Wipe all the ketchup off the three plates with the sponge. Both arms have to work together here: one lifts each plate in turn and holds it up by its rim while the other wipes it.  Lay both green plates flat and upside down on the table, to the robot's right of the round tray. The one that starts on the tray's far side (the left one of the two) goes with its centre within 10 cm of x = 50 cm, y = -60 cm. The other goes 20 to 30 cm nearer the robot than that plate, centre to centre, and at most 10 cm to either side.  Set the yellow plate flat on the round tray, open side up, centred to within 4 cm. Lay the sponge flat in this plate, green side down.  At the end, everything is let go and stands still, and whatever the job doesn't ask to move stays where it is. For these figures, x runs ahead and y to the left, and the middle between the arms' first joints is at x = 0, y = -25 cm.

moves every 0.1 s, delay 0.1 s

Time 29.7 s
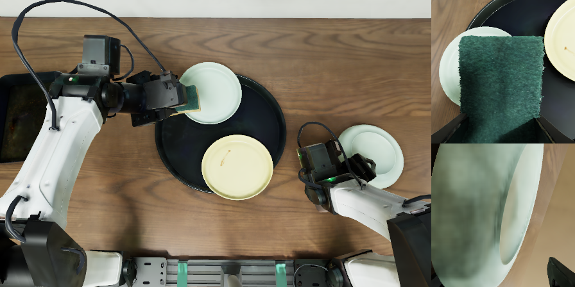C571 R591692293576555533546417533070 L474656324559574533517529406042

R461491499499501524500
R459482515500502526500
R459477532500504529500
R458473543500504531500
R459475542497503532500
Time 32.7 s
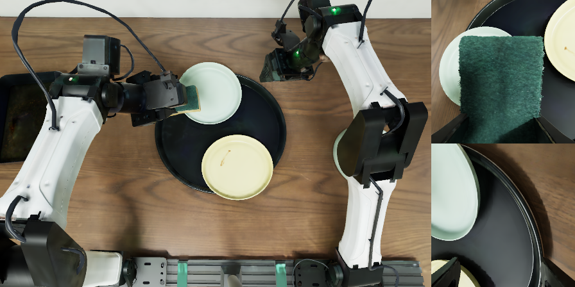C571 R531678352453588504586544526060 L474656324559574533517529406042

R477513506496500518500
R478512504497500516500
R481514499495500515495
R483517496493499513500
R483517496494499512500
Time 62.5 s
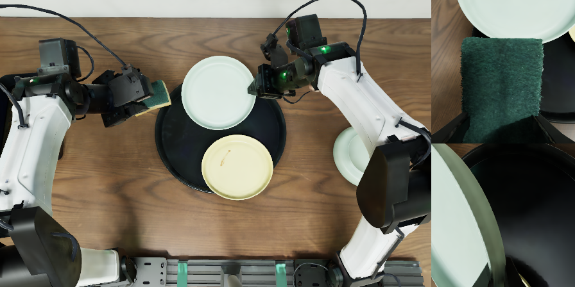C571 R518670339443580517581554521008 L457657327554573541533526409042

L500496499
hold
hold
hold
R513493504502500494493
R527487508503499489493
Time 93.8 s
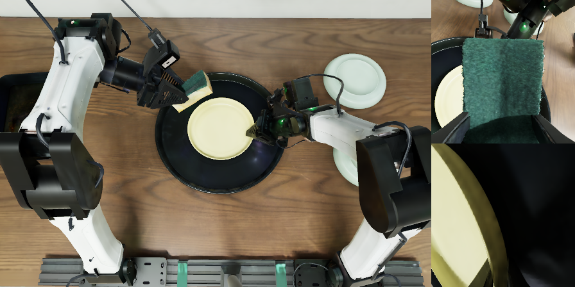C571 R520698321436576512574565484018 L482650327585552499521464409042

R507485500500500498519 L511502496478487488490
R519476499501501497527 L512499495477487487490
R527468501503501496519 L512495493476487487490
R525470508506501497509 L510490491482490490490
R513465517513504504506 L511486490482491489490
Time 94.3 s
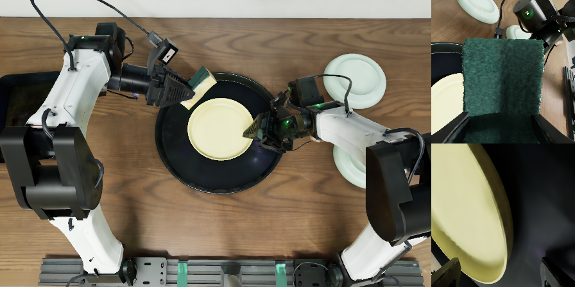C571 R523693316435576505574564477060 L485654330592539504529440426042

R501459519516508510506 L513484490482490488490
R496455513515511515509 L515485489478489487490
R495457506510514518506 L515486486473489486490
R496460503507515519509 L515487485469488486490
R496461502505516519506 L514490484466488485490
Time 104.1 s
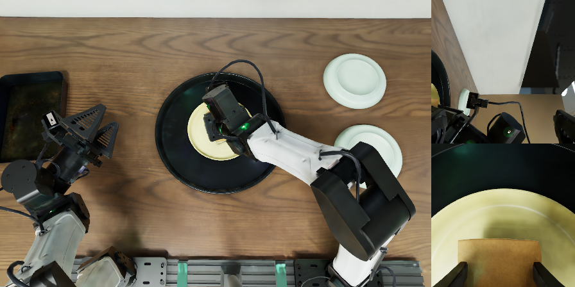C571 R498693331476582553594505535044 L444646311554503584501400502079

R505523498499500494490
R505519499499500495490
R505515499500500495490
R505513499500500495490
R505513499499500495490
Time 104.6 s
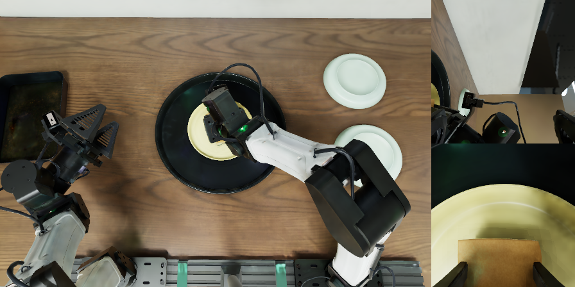C571 R498695331476582552594505535044 L444646311554503584501400502079

R505512499499500495490
R504510499500500495490
R502506500500500497490
R502504500
R501503500
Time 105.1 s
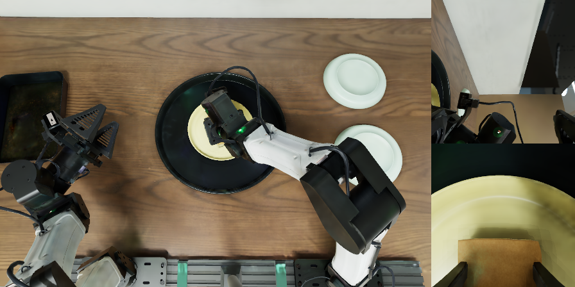C571 R499698330479583552594501535044 L444646311554503584501400502079

R501502500
R501502500
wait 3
R501501500500500500532
R500501500500500500532
R500501500500500500526
R499497501
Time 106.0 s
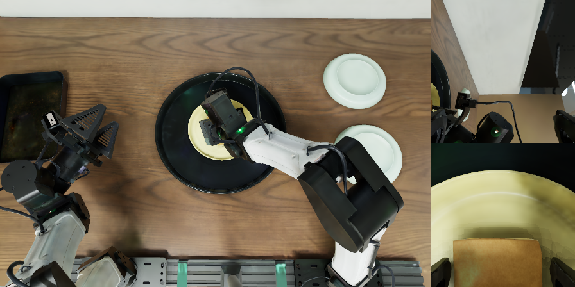C571 R500699330480583552594500535074 L444646311554503584501400502079

R499495501
R499495501
R499495501
R500483497
R502471493
R504454488
R503440488503500502500
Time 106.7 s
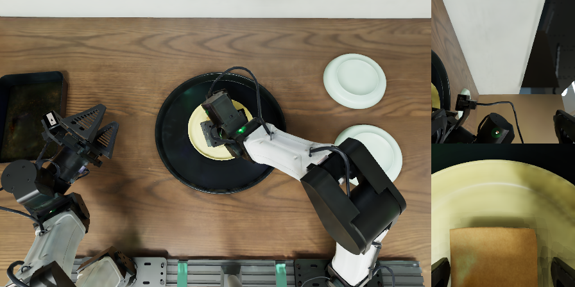C571 R501697328482585549594499535075 L444646311554503584501400502079

R508435485504500503500
R513436485504500504500
R525439483504500504500
R535446479503500503500
R543453477
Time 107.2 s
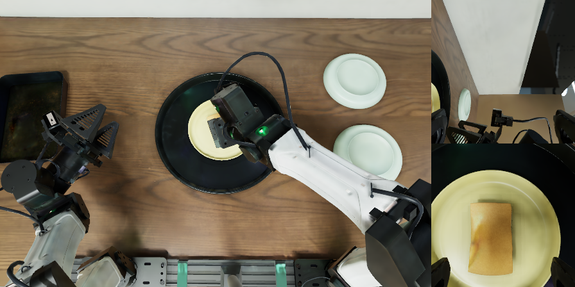C571 R509673319481584551594499535075 L444646311554503584501400502079

R546458477
R529472484501499503500
R512485492500498503500
R501498495498497502500
R501502496498498501500
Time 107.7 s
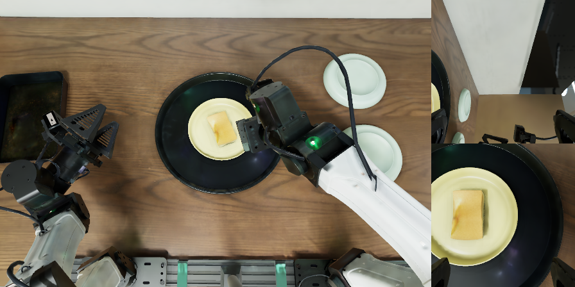C571 R521662314481582554594499534075 L444646311554503584501400502079

R501501497
R501501497
R501500498
R500499498
R500498499
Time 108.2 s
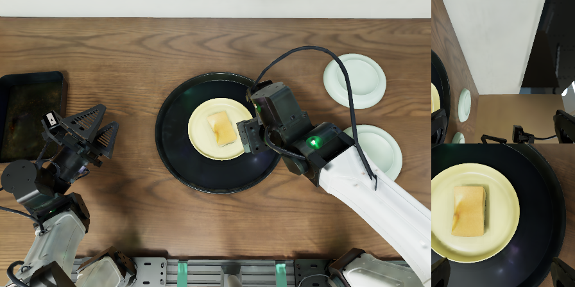C571 R521663314480583552594500535075 L444646311554503584501400502079

R500497499
R500497500
R500498500
hold
hold
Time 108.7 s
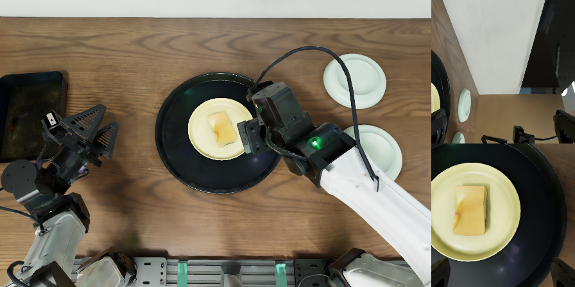C571 R521662313480583552594500535075 L444646311554503584501400502079

hold
hold
hold
hold
hold
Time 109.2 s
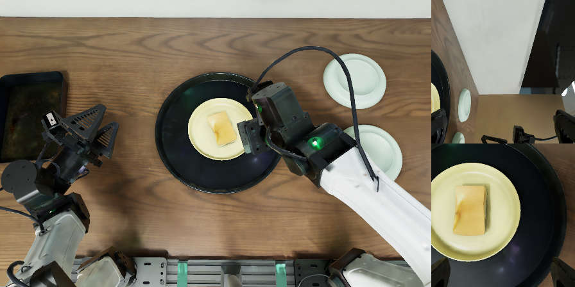C571 R521662313480583552594500535075 L444646311554503584501400502079

hold
hold
hold
hold
hold
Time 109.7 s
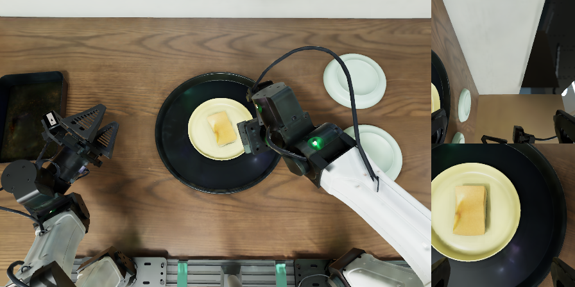C571 R521662313480583552594500535075 L444646311554503584501400502079

done
